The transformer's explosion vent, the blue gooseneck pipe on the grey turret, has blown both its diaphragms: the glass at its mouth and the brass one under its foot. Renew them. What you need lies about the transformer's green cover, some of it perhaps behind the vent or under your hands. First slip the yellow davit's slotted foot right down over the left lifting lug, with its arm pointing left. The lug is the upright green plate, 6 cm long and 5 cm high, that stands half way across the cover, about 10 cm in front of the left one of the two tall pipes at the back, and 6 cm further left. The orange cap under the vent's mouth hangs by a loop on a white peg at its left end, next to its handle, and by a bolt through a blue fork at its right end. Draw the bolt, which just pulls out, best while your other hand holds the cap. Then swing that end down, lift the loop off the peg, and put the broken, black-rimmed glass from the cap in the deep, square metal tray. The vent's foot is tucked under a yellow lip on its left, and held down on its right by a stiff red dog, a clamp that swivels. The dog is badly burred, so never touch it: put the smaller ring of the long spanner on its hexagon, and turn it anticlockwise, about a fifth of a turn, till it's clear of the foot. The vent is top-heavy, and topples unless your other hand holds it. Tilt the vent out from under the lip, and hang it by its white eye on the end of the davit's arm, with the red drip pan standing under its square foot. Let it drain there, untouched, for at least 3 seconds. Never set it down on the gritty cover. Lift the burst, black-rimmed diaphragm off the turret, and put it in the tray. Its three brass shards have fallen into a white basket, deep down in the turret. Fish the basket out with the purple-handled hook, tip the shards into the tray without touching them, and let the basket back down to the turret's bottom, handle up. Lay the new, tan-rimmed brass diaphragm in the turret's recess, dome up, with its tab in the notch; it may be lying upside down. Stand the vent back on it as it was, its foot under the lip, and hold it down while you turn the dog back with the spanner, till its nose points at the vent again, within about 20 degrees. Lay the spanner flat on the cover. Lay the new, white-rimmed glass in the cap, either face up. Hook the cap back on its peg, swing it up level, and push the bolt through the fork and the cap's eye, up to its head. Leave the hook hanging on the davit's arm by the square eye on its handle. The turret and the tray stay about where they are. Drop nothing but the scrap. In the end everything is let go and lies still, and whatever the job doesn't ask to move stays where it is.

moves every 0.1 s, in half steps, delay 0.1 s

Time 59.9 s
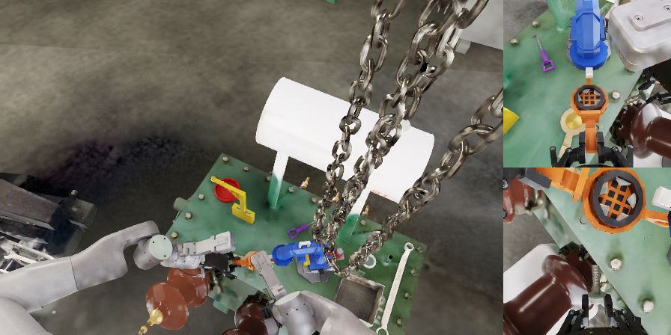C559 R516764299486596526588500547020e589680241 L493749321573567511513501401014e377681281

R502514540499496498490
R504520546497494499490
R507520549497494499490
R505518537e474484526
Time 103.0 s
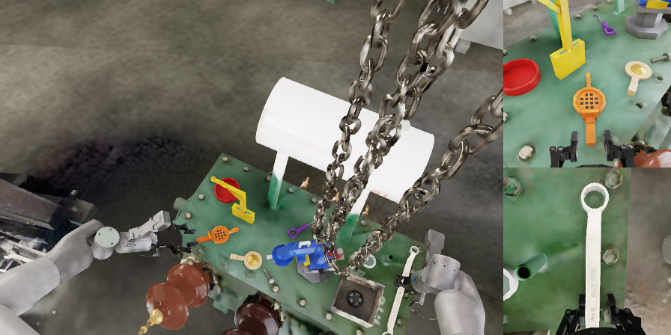C559 R615776312505599513590501456027e595681233 L458766346582551525529500404033e374682277

R498506494498500501472
R505506491497500497483
R505504491497500497484
R505504491497500499484
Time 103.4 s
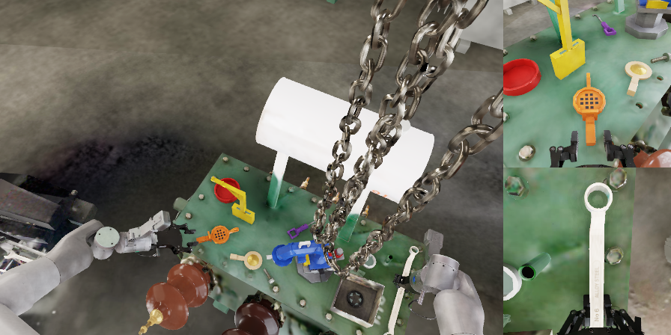C559 R614777313504599513590502456016e595681233 L458766346582551525529500404033e374682277

R505504491
R505504491
R505504491
R505504491
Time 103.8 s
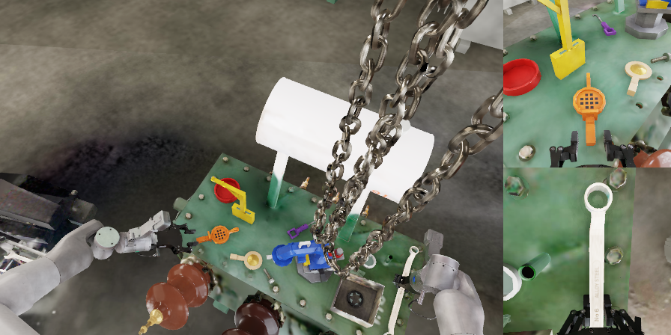C559 R614777313504599513590502456016e595681233 L458766346582551525529500404033e374682277

R506504493
R506504493
R506504493
R506504493
R506504493
R506504493
R506504493
R506504493
R506504493
R505474496 L522492486508506503500
R504444498 L543486473518510508500
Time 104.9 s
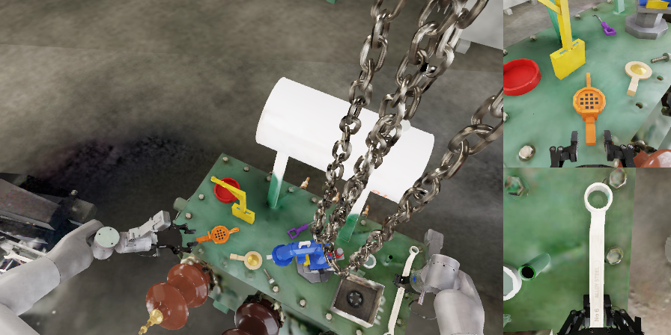C559 R614776312504599512590502456016e595680233 L459766346582551525528502404033e374681277

R507424506502498499490 L555480466522512506500
R482428509508492510490 L556480464522514506500
R444434512514486518490 L558480463522514506500
R445446508512486519490 L552480468519512505500
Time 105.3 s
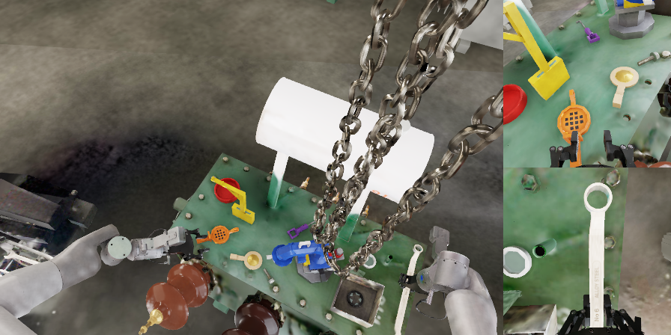C559 R612766310501599512591504459016e599676229 L469763340581552527520519404033e373680276

R444448506512486519490e520464475 L553480465519512505500
R440446506513484521490e518462475 L558480463522514506500
R448450504511486517490 L553480465519514505500
R452450505509486518490 L553480467519512505500
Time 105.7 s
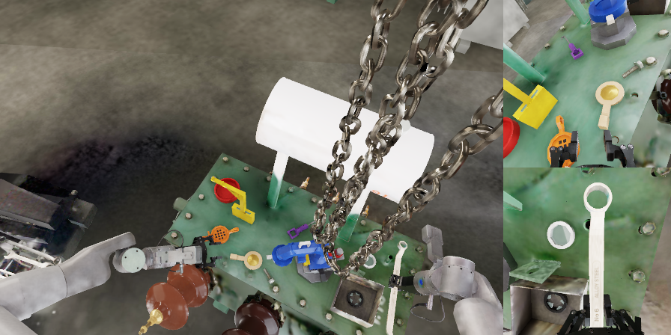C559 R601758309485597518593519470016e603671223 L480759333581552527509534407033e374680276

R441448505511484521490 L559480465525512507500
R446450510510486520490 L555480464519512505500
R446450505508486518490e504470494 L555478464519514503500
R440446506509484522490e503464497 L559478465524514505500
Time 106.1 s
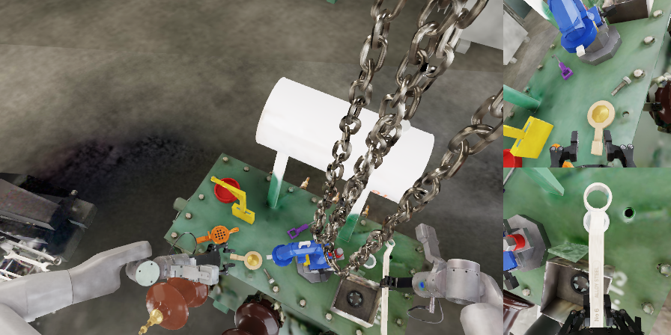C559 R591751307470594519592533480016e605669219 L490756327581552528499549413033e375682277

R452448509509486518490 L555480466519512505500
R451448507507486517490 L555480466518512506500
R438446502507484521490 L559478465522514506500
R441448505508486520490 L556478464519514503500
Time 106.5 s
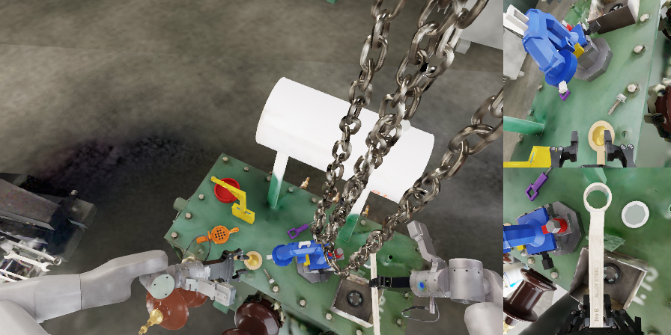C559 R581743306456588518588546491016e605664219 L500753321580552530489562422033e377687280

R444452501506486519490 L555480464519514503500
R437448500505484522490e494470511 L556480464522514506500e526542511
R441450503505484517490 L554480463519512505500e527542508
R466464507506492508490 L556480464519512505500
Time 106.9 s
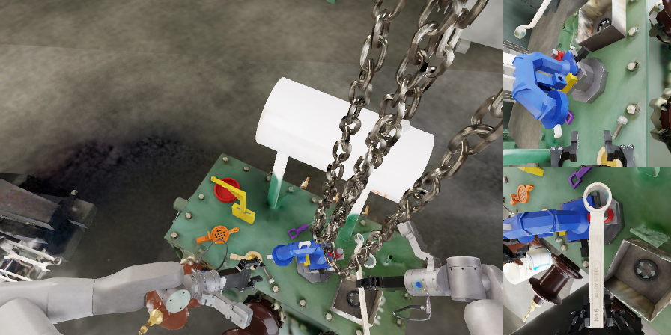C559 R570735305442580515581558500016e605661220 L511749314581551530479572434033e382693282

R484480509503496503490 L559480460522514506500
R490486508e493470509 L555478464519514503500
R490486508e491462510 L555480464519514505500
R495484509 L558480463523514508500
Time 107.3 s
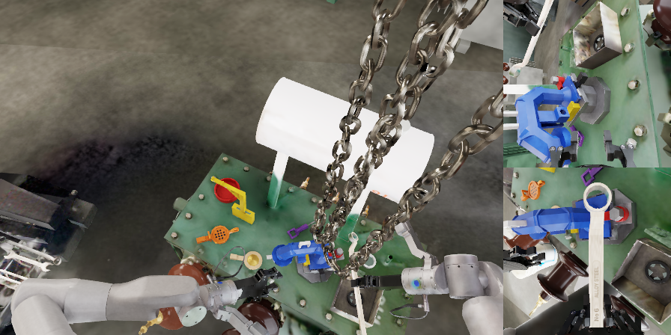C559 R568734304440579513580560502016e604658221 L521746308581550531470580448033e390700286

R489482511 L556478462519514505500
R487486510 L556478464519514505500
R489488509e491468510 L558480463522514506500
R490488508e488462512 L553480465519512505500
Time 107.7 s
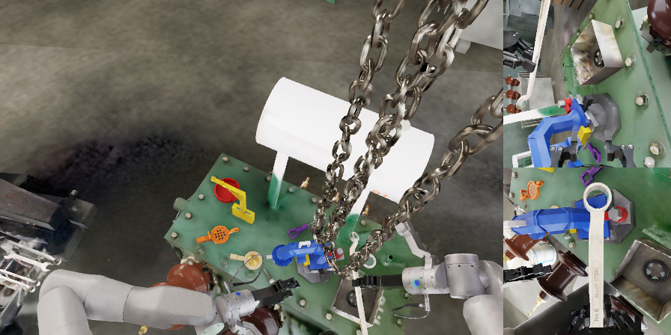C559 R568734305440579513580560502016e603655222 L532742301581550531461585465033e400705291

R493484509 L553482465520512507500
R489482511 L558480463525516507500
R489486509 L553480465519514505500
R489486509e492478508 L552482468519512505500
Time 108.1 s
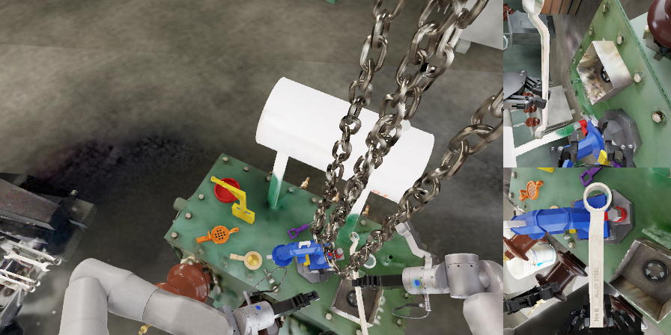C559 R568733305441579513580560502016e602651223 L542739294581549532454587482033e414706297

R489486509e490476508 L553480467522514506500
R490486508 L552482468520514507500
R489486509 L532488483512506504500
R489488509 L524490486510506502500e534500503
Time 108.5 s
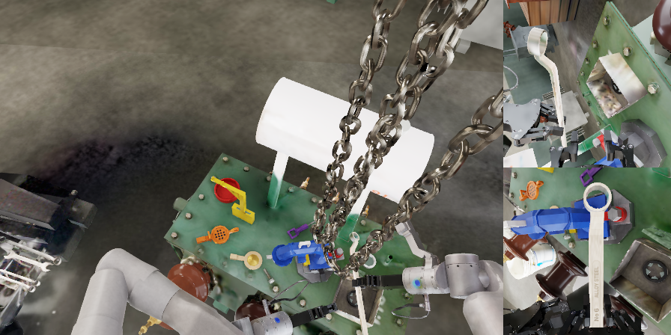C559 R568733305441579513580560502016e601649224 L552736288582548532450587497033e427704302

R489488509 L524492486510506504500e532498504
R489488509 L524490486510506502500
R490488508 L521492487509506501500
R490488508 L518496491507504501500
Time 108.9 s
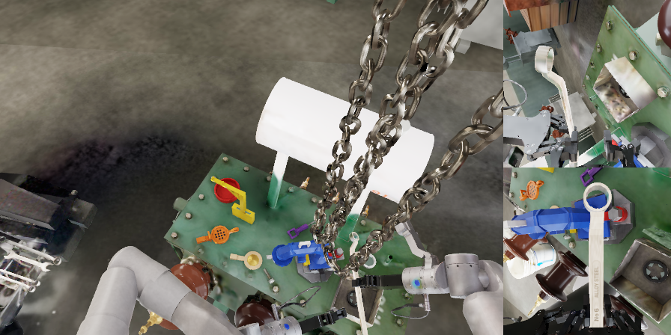C559 R568733305441579513580560502016e601649224 L556734286582548532448585505033e433703303

R490488508 L514496492505502502500
R490488508 L512496493505502502500
R490488508 L510496494505504502500
R490490508 L510496494
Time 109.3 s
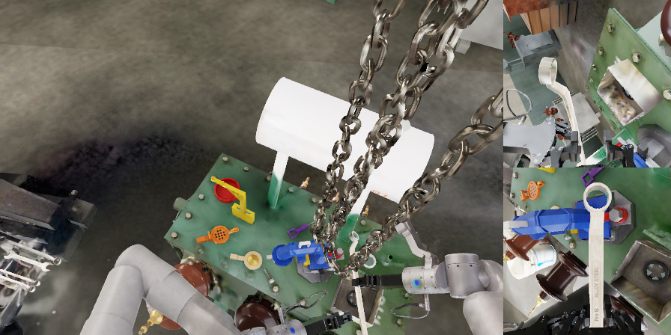C559 R568733305440579514580560503016e601649224 L559733284582548532447584510033e437702303

R493492505 L511496495504502500500
R497494503 L507498497
R497496503
R499496503
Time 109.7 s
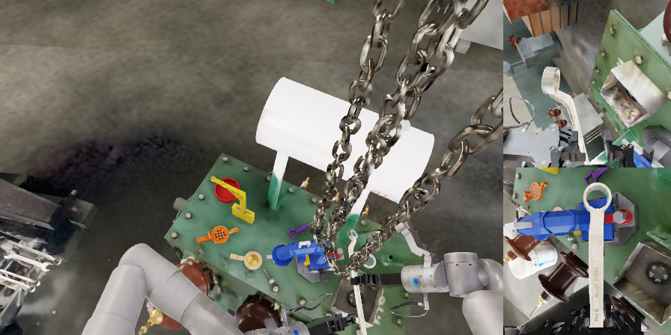C559 R567732305440579514580560503016e601649225 L560733283582547532447584512033e440701303

R499496503
R499496503
R499498503
R499498503
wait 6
L516494502492498508500
L528488504486496512500
L535476507486494508500
L521484504493496503500
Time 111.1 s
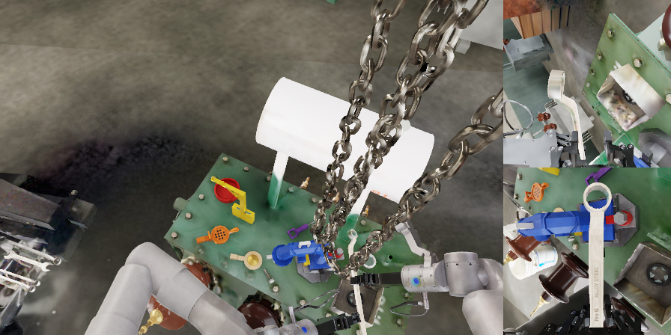C559 R567732306440579514580560503016e601649225 L563733283578554530442581505033e444700304

L517494504496500502500
L515504505
L516504506498498501500
L514504503
